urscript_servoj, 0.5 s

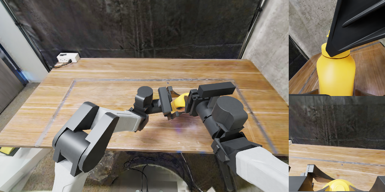R joints 15 75 39 32 4 1, 413 -150 212, 98 19 -7, 19 -98 -1, 36. L joints -29 129 78 50 48 28, 458 -136 121, 22 -97 -2, -87 -19 -45, 73. Camera 30 11 622, 69 3 -72, 2 -100 -1
servoj([0.2604, 1.3148, 0.6734, 0.5652, 0.0686, 0.0217]) # right
rq_move(131) # right
servoj([-0.5119, 2.2545, 1.3542, 0.8666, 0.8313, 0.4949]) # left
rq_move(3) # left

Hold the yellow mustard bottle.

rq_move(172) # right
servoj([-0.5119, 2.2570, 1.3514, 0.8718, 0.8093, 0.4872]) # left
